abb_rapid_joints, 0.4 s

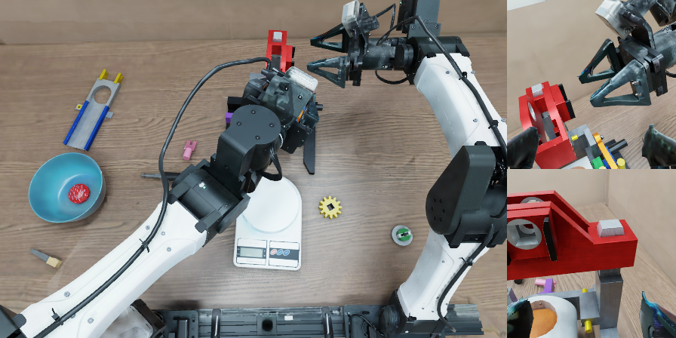R joints 0 121 105 -31 -73 -45, 494 -98 270, 19 96 -21, 98 -20 -3, 60. L joints -43 83 64 6 -14 6, 371 -38 334, 86 -46 -22, -49 -86 -16, 63. Camera 65 26 792, 35 0 -94, -3 -100 -1
T_ROB_R: MoveAbsJ [0.4,121.2,104.7,-31.5,-73.4,-45.1], vmax, fine, tool0;
T_ROB_R: g_MoveTo 59.9;
T_ROB_L: MoveAbsJ [-42.6,82.8,63.8,5.9,-14.4,5.6], vmax, fine, tool0;
T_ROB_L: g_MoveTo 63.3;

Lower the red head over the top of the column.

T_ROB_R: MoveAbsJ [0.4,121.0,105.6,-32.0,-70.0,-46.2], vmax, fine, tool0;
T_ROB_R: g_MoveTo 60.6;
T_ROB_L: MoveAbsJ [-47.5,82.5,61.4,5.8,-34.1,-10.3], vmax, fine, tool0;
T_ROB_L: g_MoveTo 63.6;
